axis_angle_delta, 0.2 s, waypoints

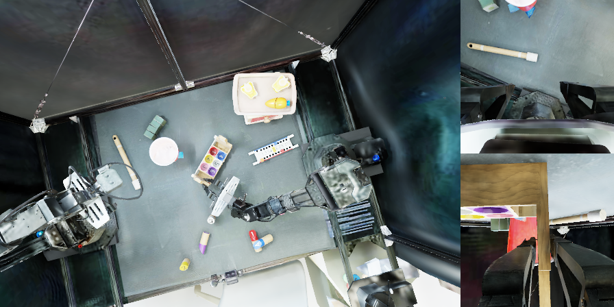R 43 8 70, 59 58 -57, -70 71 0, 10. L 77 279 253, 5 -9 -99, -92 -39 -1, 60. Camera 41 -83 1002, 9 -3 -100, -25 -97 0

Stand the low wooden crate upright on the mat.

right position: 0.0 -0.1 -0.2; rotation: 0.15 0.91 -0.38 1.0; gripper: 2.4
left position: 0.0 0.0 -0.1; rotation: 0.60 0.10 0.80 0.1
